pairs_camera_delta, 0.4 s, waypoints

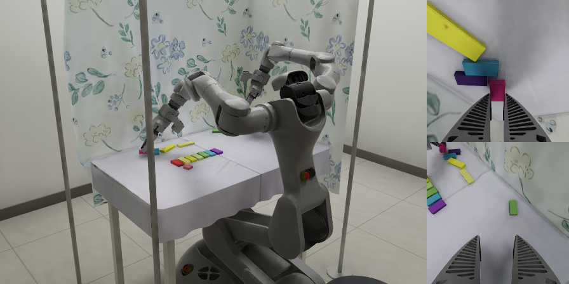R 151 -154 2269, -42 85 32, 1 -34 94, 71. L -324 29 2037, -58 79 17, 18 33 -92, 26. Camera 765, 0 -94 -34

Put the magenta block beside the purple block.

R: position x=+0 y=+0 z=+0 grip=+1 | L: position x=+46 y=-27 z=+2 rotation rx=+0.5 ry=+7.0 rz=+2.2 grip=-15
